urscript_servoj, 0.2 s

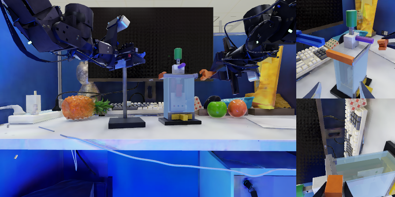R joints 4 101 55 33 -15 88, 514 -221 164, 91 32 -25, -25 -5 -97, 16. L joints -25 110 63 44 23 3, 476 18 200, 67 -74 -6, -74 -68 0, 41. Camera -38 -13 99, 100 0 -2, 0 -100 -1
servoj([0.0717, 1.7656, 0.9621, 0.5732, -0.2650, 1.5364]) # right
rq_move(210) # right
servoj([-0.4349, 1.9173, 1.0990, 0.7619, 0.4036, 0.0572]) # left
rq_move(134) # left

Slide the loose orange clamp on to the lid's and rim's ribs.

servoj([0.0841, 1.8047, 0.9862, 0.6389, -0.2322, 1.5581]) # right
rq_move(255) # right
